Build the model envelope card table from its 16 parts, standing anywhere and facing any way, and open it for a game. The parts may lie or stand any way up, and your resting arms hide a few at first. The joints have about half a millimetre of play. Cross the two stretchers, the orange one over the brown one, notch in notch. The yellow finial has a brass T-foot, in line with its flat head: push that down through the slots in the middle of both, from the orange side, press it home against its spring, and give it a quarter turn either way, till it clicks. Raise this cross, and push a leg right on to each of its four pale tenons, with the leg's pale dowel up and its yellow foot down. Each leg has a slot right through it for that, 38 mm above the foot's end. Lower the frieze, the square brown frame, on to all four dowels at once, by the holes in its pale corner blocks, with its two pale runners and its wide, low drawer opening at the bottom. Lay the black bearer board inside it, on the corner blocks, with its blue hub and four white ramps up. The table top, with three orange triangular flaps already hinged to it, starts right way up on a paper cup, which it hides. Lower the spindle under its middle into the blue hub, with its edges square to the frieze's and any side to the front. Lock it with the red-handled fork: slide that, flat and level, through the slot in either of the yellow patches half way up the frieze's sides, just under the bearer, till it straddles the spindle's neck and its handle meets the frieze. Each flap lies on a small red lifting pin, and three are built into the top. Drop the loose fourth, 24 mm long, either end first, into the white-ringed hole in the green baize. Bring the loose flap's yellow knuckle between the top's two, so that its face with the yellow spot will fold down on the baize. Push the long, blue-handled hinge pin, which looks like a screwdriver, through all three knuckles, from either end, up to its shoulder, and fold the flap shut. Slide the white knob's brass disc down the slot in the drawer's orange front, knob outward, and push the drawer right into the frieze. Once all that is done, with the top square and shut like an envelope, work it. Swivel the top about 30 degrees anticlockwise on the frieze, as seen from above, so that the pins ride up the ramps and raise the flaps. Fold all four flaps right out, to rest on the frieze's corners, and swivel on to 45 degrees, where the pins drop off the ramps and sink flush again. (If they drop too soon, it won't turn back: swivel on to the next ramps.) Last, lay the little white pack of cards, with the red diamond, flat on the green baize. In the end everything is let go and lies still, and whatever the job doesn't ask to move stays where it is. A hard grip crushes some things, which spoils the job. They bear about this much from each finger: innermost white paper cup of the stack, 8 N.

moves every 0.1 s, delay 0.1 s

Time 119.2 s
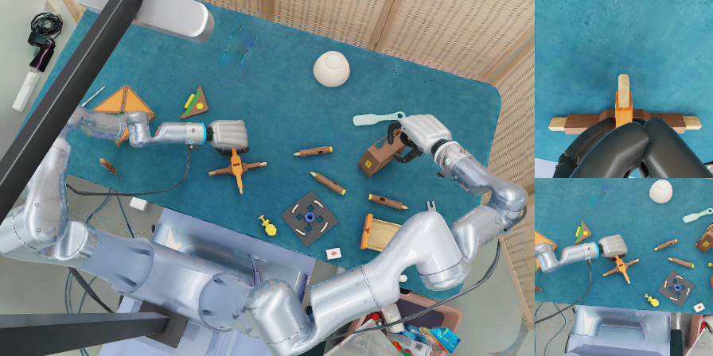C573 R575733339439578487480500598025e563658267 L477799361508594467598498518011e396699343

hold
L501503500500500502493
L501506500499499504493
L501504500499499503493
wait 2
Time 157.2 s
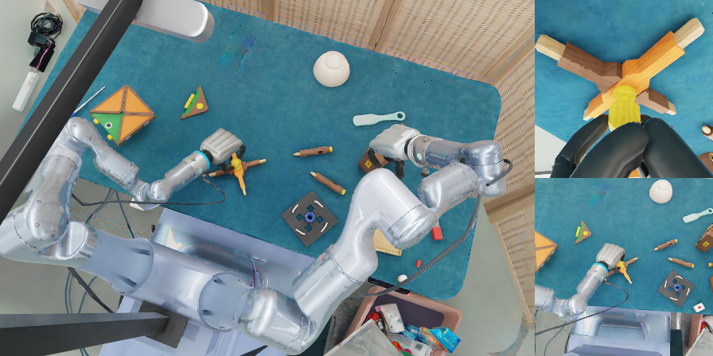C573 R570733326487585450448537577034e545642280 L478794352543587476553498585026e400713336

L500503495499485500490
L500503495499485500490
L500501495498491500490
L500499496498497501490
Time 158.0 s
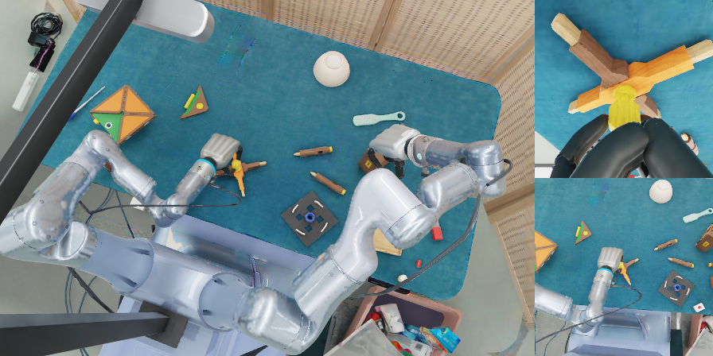C573 R570733326487585450448537577034e545642280 L478794351546587483536499593026e407718333

hold
L499500500500501500523
L499500500500501500523
L500500500500500500518
L501500499500500499505
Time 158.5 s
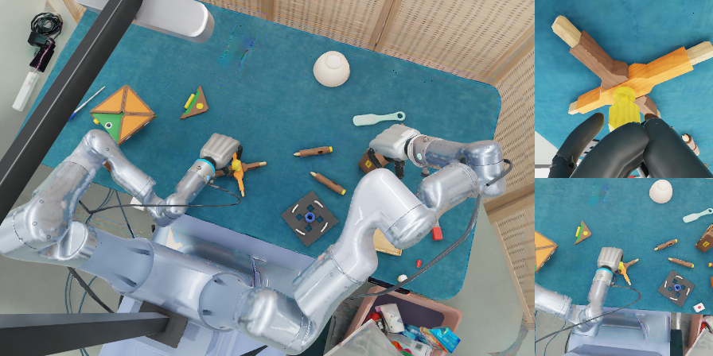C573 R570733326487585450448537577034e545642280 L477794351546587483537499593038e407718333

hold
hold
hold
hold
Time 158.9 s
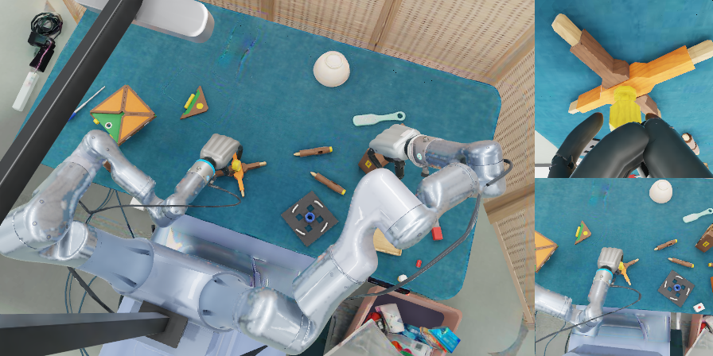C573 R570733326487585450448537577034e545642279 L477794351547587483537499593038e406717334

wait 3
R497508502502507500500 L497488502
R493516504505514501500 L494476503
R491520504506517502500 L494476505502504501500
R490522505506518502500 L496482503504510502500
R489524506506518502500 L498490501505515503500
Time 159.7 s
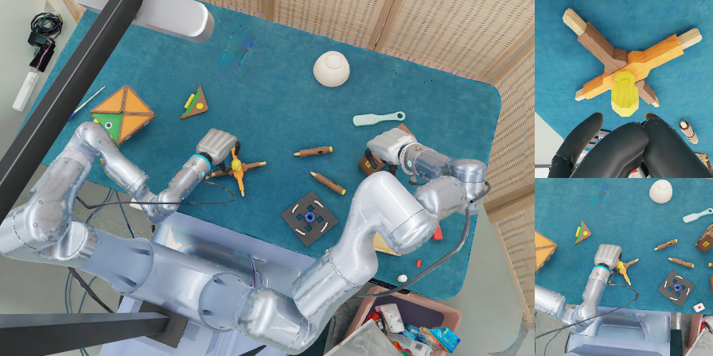C573 R567741328476589461465530589034e545640277 L475786351544588482543497590038e404712337

R488525505505518502500 L500495501506518503500
R488527504505518503500 L501498500507519503500
R487528504505518503500 L502498500507519503500e497478510
R486529504505519503500 L502498499507519503500e498478510
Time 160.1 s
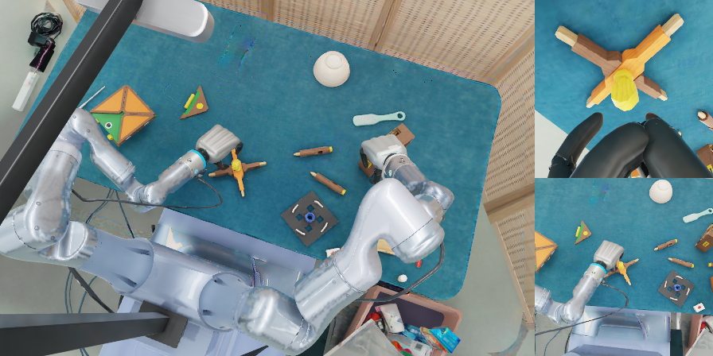C573 R563751331467591476487521597034e548641275 L476785351536591479565492576038e400704341

R484530504505519504500 L501498501507519503500
R482532503505519506500 L501499501507519503500
R482532504505519505500 L501498501507519503500
R484533505505518503500 L502498500507519503500
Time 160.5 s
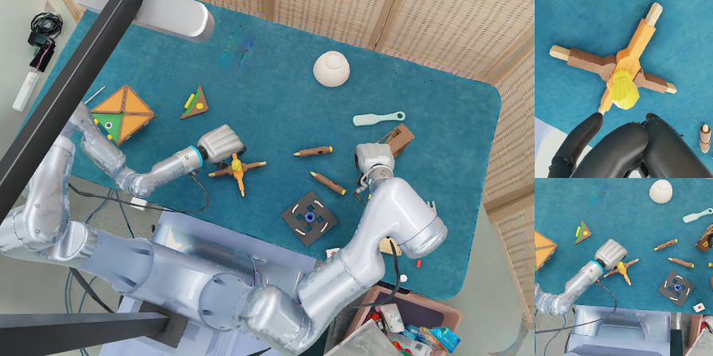C573 R559763333460591494512512598034e550650280 L476784351527594479583489555038e398697344

R484534506505517503500 L502498501507519503500
R484535506505516503500 L502499501507519503500
R484535507506515502500 L501499501508519503500
R488522504504509501500 L500499500505512502500
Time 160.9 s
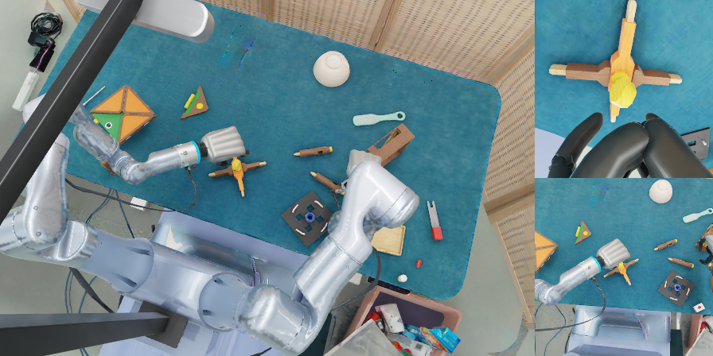C573 R553776335458590511535505593034e547665292 L477784351518597483594488531038e397691345

R490523504503509501500 L501499500504511502500
R491527507504512501500 L502499500505513502500
R488527504503510502500 L501499502505512502500
R491522504503506501500 L501500501504510502500
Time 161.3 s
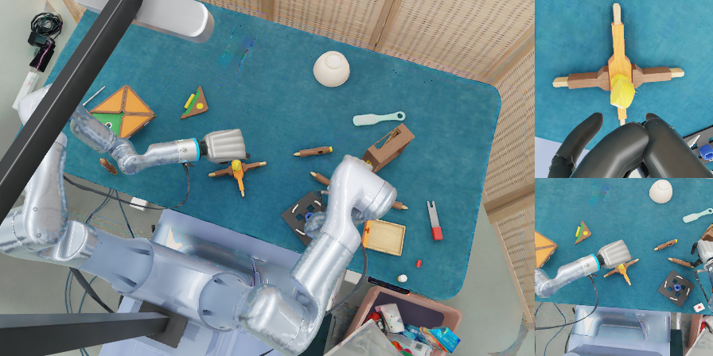C573 R549786337458589521548502588034e543678297 L478784351513598485598489515038e397687346

R494519505503505501500 L501500501504509502500
R494518503502504501500 L501499500504508501500
R496514503501504501500 L501499500503507501500
R497511503501503500500 L501500500502506501500
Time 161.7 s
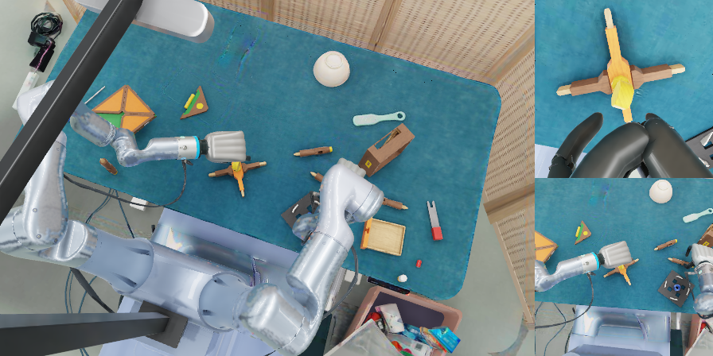C573 R548793338459588526553500585034e541687298 L478784351510599488599490504038e398685346

R497509503 L501500501502504501500
R498505501 L501499501504510502500
L501499500506516502500
L502499502509519503500
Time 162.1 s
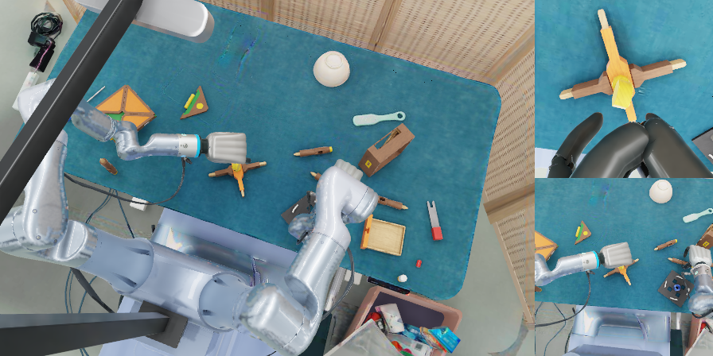C573 R547795339459587526554500584034e540690298 L478784351506599491599493490038e400683346

L502500500508520503500
L503501501506515502500
L502505500505510501500
L502507498503508500500
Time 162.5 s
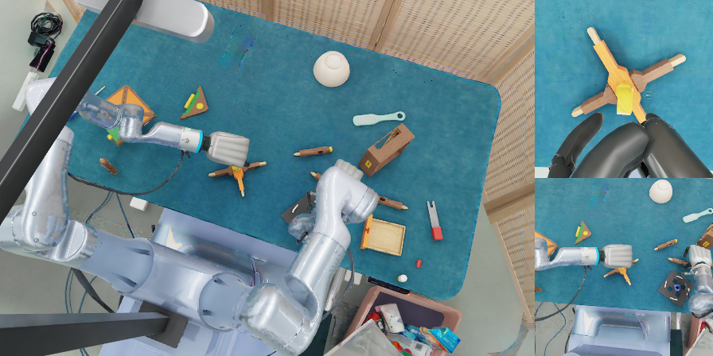C573 R547795339459587527554500584034e540690298 L478785352502600499595498470038e405681347

L502506498502507500500
L502503498501504500500
L502501498
hold
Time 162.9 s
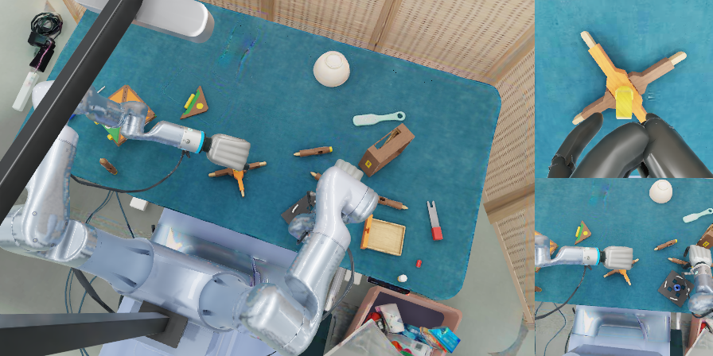C573 R547795339459587527554500584034e540690298 L479786351501600500593499465038e407683346

hold
hold
R499507501 L501506499500501500493
R498512502 L501512500500501500493
R496514501 L500514499
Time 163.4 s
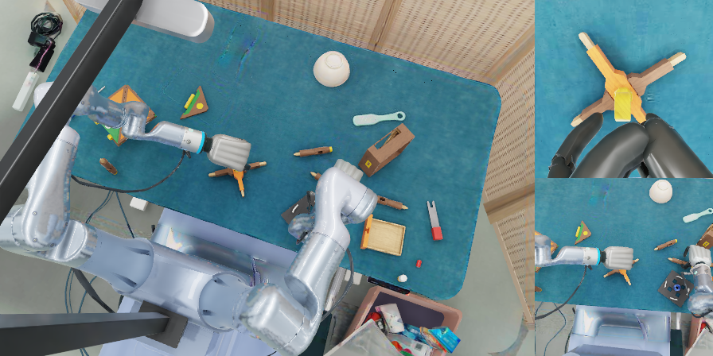C573 R547797339460587527554499584035e540692298 L479789351501600500593499464038e408685346

R497508500 L500508499
R498507500 L500506499
R499507501 L500506500
R498508501500501501500 L499508499
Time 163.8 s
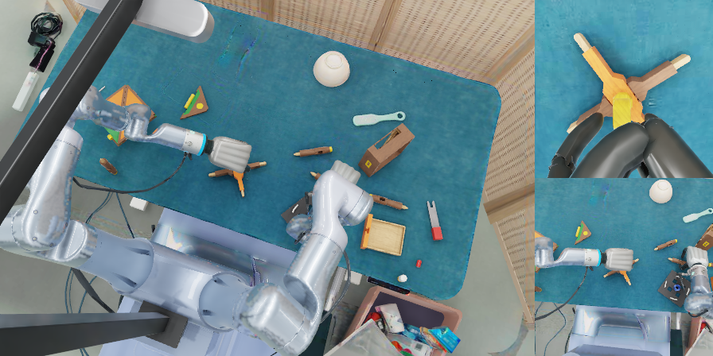C573 R546801340460587527554499584035e539695298 L479792351501600500593499464037e409688346

R498506500 L500506499
R498506500 L500506499
R498507501 L500507499
R498506501 L499506499
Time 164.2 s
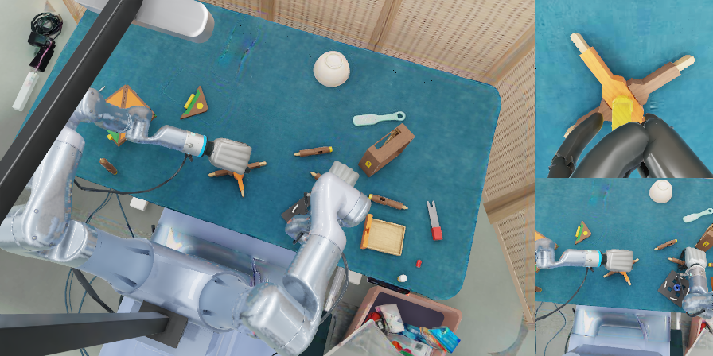C573 R545803340459587528555499584035e538697297 L479794351501600500593499464037e409690345

R499503500 L499503499
hold
hold
hold
R500500499499500500463 L500500500500500500465
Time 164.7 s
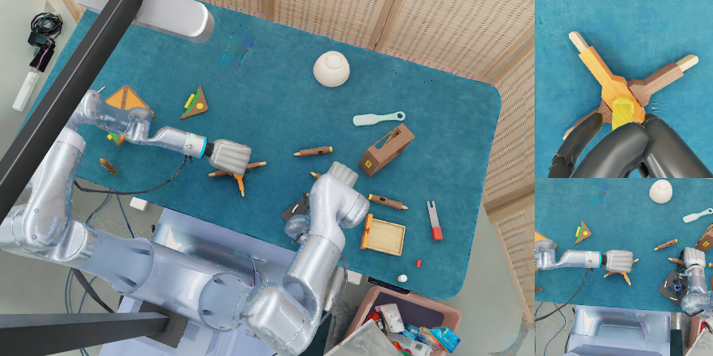C573 R545804340459587527555499584035e538698297 L479795351501600500593499464037e409691345

R500500499499500500463 L500500500500500500465
R499499501500500500488 L500500500500500500489
R500499501500500500488 L500500500500500500489
R500499501500500500488 L500500500500500500489
